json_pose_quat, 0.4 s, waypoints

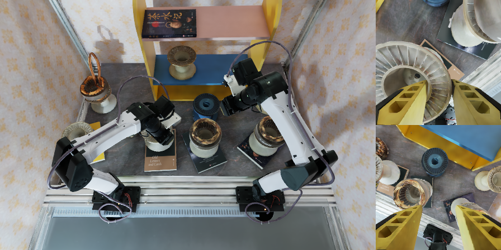R 272 -174 282, 35 16 -92, 43 -90 0, 56. L 214 98 145, 16 -18 -97, -71 -71 2, 37. Camera -177 -13 949, 48 1 -87, 0 -100 -1
{"right": {"position": [0.272, -0.174, 0.282], "rotation": [0.042, -0.956, -0.217, -0.194], "gripper": 0.056}, "left": {"position": [0.214, 0.098, 0.145], "rotation": [0.053, 0.918, -0.378, 0.108], "gripper": 0.037}}

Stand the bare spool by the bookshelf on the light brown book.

{"right": {"position": [0.272, -0.175, 0.282], "rotation": [0.045, -0.955, -0.221, -0.191]}, "left": {"position": [0.173, 0.103, 0.135], "rotation": [0.058, 0.903, -0.411, 0.114], "gripper": 0.000}}
